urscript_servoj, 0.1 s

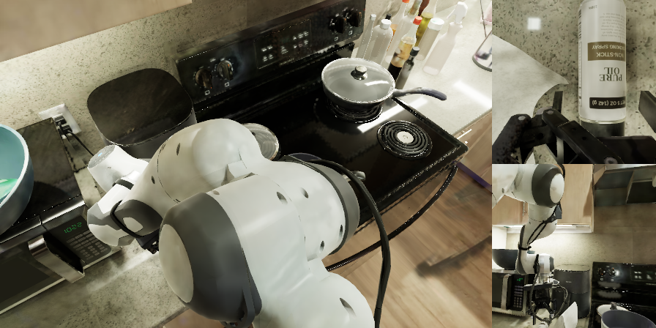R joints -31 29 43 -121 -34 117 21, 475 53 55, -29 -25 -92, -29 94 -17, 76. Camera 86 18 883, 55 -23 -80, -39 -92 0
servoj([-0.5380, 0.5058, 0.7583, -2.1176, -0.5981, 2.0480, 0.3591])
rq_move(33)

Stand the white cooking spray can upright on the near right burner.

servoj([-0.5330, 0.5316, 0.7447, -2.1219, -0.6235, 2.0984, 0.3765])
rq_move(35)
